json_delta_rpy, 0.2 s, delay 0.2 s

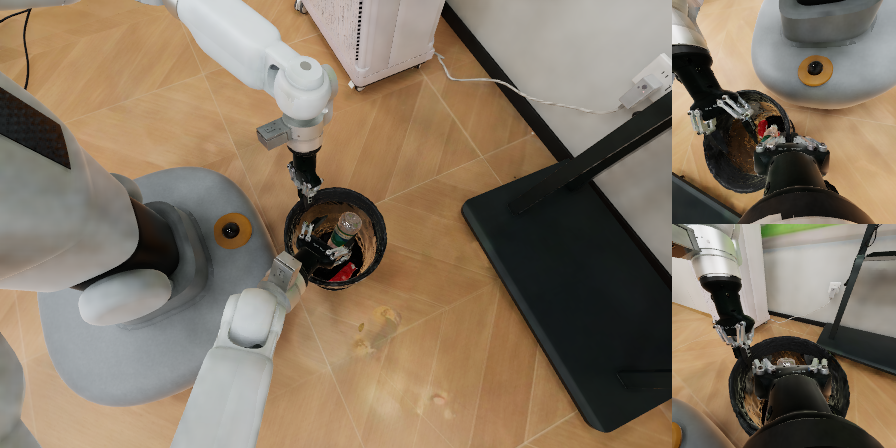R 426 -131 347, 77 42 -48, 48 -88 1, 76. L 379 -36 313, -20 -28 -94, -20 95 -24, 12. Camera 309 -348 1049, 15 30 -94, 90 -44 0

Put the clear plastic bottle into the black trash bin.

{"right": {"position": {"x": -0.5, "y": 1.0, "z": -0.3}, "grip": 0.76}, "left": {"grip": 0.00}}
